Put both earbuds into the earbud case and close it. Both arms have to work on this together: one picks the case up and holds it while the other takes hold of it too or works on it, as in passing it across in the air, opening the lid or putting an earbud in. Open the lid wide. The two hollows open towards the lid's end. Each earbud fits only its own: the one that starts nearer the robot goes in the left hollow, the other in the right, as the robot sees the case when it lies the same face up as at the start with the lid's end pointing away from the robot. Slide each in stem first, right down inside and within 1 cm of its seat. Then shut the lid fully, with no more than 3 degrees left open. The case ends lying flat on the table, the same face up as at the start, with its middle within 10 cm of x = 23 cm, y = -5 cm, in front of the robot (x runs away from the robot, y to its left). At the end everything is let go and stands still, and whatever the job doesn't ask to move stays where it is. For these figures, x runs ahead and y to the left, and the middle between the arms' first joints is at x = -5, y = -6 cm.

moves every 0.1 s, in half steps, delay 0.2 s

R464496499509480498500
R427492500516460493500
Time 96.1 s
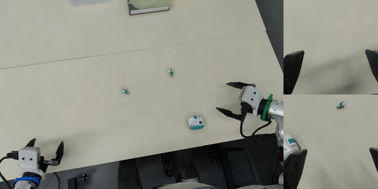C574 R568671297429558540544491589082e600645231 L428675261505554584599506491081e456647186

R401490497522444490500
R394492489523438488500
R402494481523438486500
R407496475521438486500
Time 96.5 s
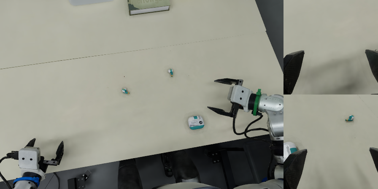C574 R557669298424557530523481595082e598645236 L428675261505554584599506491081e456647186

R416498469522440484500
R421498466524440484500
R434502460522440480500
R443502458524438480500
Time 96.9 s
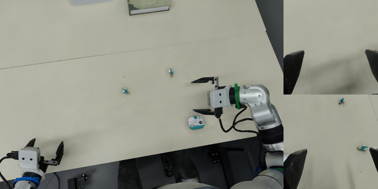C574 R541667295421561510487468594082e594646245 L428675261505554584599506491081e456647186

R453504458525440478500
R460506457525440478500e486476538
R471508460523442476500e491468537
R484510458521440476500
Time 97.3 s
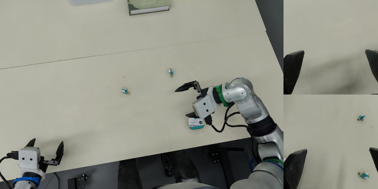C574 R532667288429570493453459578082e590645252 L428675261505554584599506491081e456647186

R492512458519442475500
R503514464522444474500
R516514471520446469500e493464527
R524510472520444469500e495458527
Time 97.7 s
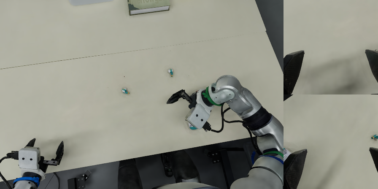C574 R529669281444581481424460552082e588640257 L428675261505554584599506491081e456647186

R540510475519444465500
R542512472515446466500
R558504483516448462500
R571498490516450460500e506434513
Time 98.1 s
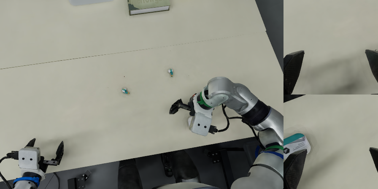C574 R535672277468592478406472521082e588634261 L428675261505554584599506491081e456647186

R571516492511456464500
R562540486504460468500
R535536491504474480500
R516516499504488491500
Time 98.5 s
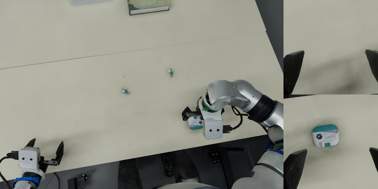C574 R547673275495598481401493493082e588627263 L428675261505554584599506491081e456647186

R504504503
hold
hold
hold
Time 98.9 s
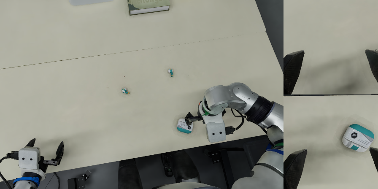C574 R550677274502598483401499484082e588627263 L428675261505554584599506491081e456647186

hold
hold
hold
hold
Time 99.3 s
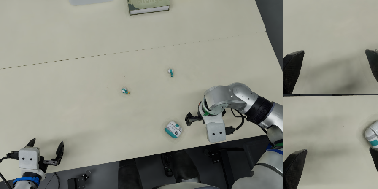C574 R550677274502598483401500484082e588627263 L428675261505554584599506491081e456647186

R511474508498510500500 L538502532492492498460
R522452514496520501500 L579504565485484495460
R525456517493536503500 L615504588479480492471
R519478516489542504500 L624512586475478491491
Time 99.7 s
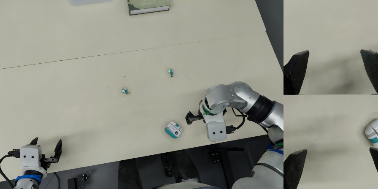C574 R551674276502599484401500486082e589626263 L430675264501555583600506495058e456649189

R515492519489546504500 L625522578471478490500
R514492523491548504500e505474495 L624528572467480491500
R516490524493548505500e505470495 L623528569464482495500
R516492522491548504500 L624526572466486495500
